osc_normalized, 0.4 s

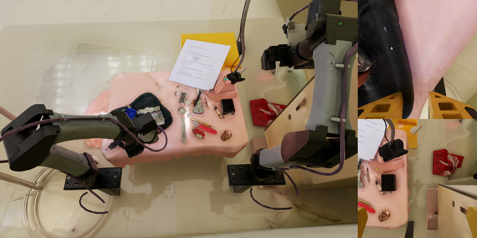R 276 -354 319, 46 0 -89, 1 -100 1, 93. L 119 159 18, 10 7 -99, -90 -43 -12, 20. Camera -187 -27 835, 47 1 -88, -2 -100 -2

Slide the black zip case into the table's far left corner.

[0.000, 0.000, 0.000, 0.000, 0.000, 0.000, -1.00, 0.008, 0.013, -0.080, 0.000, 0.005, 0.000, 0.59]
